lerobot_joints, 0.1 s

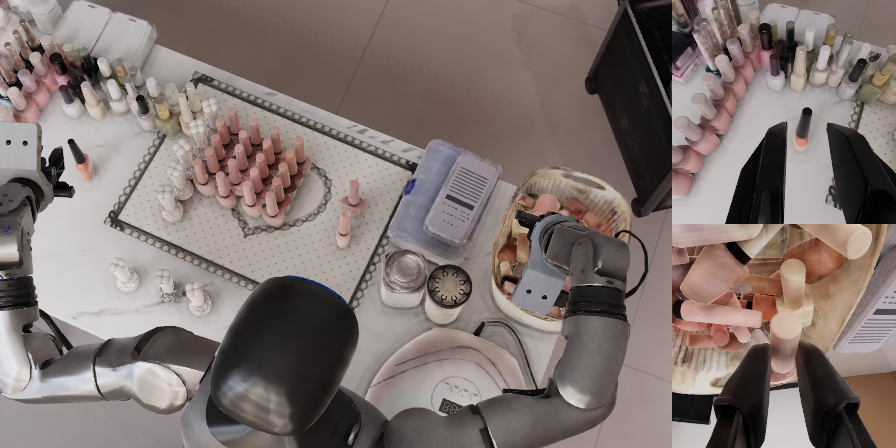R joints -92 -69 71 26 -57 -66 23, 361 -193 123, 37 15 -92, -7 99 13, 14. L joints 27 63 66 -4 -63 58 -13, 210 442 166, 78 27 -56, 33 -95 0, 22. Camera -163 -116 1320, 34 14 -93, 38 -93 0
{"right_j1.pos": -92.4, "right_j2.pos": -69.0, "right_j3.pos": 71.1, "right_j4.pos": 26.2, "right_j5.pos": -57.4, "right_j6.pos": -65.5, "right_j7.pos": 23.2, "right_grip.pos": 17, "left_j1.pos": 26.6, "left_j2.pos": 63.2, "left_j3.pos": 65.9, "left_j4.pos": -4.0, "left_j5.pos": -63.2, "left_j6.pos": 58.5, "left_j7.pos": -12.7, "left_grip.pos": 27}

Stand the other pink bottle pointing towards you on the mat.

{"right_j1.pos": -92.9, "right_j2.pos": -69.4, "right_j3.pos": 70.5, "right_j4.pos": 26.3, "right_j5.pos": -57.5, "right_j6.pos": -65.3, "right_j7.pos": 22.4, "right_grip.pos": 0, "left_j1.pos": 26.6, "left_j2.pos": 63.2, "left_j3.pos": 65.9, "left_j4.pos": -4.0, "left_j5.pos": -63.2, "left_j6.pos": 58.5, "left_j7.pos": -12.7, "left_grip.pos": 28}
